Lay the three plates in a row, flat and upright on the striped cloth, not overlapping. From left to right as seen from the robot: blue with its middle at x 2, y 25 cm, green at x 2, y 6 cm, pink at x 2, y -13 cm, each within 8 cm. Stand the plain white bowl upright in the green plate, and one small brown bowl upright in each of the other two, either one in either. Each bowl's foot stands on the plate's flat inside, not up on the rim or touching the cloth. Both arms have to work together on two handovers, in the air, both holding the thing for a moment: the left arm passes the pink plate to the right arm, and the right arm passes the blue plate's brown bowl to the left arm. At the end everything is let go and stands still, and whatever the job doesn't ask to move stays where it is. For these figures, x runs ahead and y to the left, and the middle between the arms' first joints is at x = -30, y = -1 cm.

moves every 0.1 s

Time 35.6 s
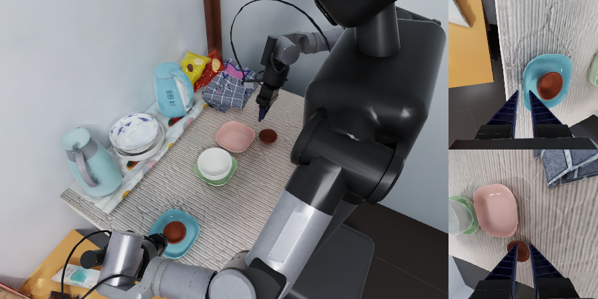C553 R543711441475593475549535580026e619632469 L455720314503592538549466580025e511636277

R545496487495496492500 L498509504500500501475
R531497492497498495500e516496498 L498503502500500501475
R514498495e508502496 L497500500500500501488
R504499498 L498500500
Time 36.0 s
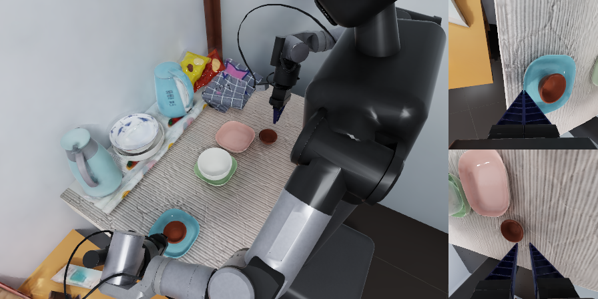C553 R554710439482594471549534580026e626630469 L454722315503593538549466580002e511637278

R498499499
L498499500
L499492500
L499486500
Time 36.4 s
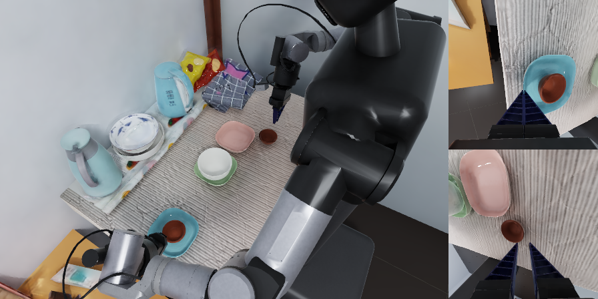C553 R554710438481594471549534580026e626630468 L454720315502592538549466580002e511637277

L501484500
L502486499
L502492499
L501497499
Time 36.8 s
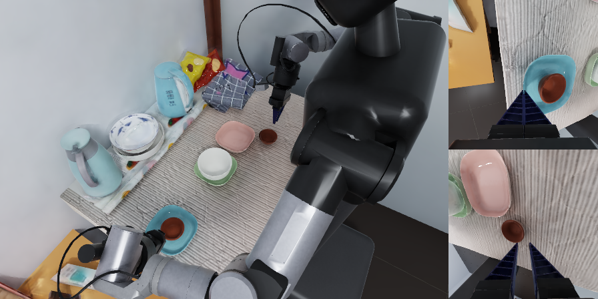C553 R553710438481594471549535580026e626630468 L453715315501592538549466580002e511635275

L502500499
L502500499
L502500499
L502500499
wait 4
R498508498 L505500512
